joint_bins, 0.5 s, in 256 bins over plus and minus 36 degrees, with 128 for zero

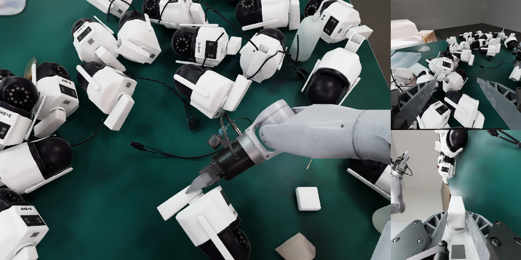R joints -4 -47 -45 -84 107 32 57, 286 -48 115, -39 84 -39, 30 -28 -91, 30. L joints -2 54 4 -127 -64 23 -44, 262 403 312, 77 -31 -55, -39 -92 -3, 83. Camera 95 -36 816, 44 -5 -90, -11 -99 0

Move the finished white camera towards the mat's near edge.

123 125 128 134 127 125 131 0 128 128 128 128 128 128 128 255
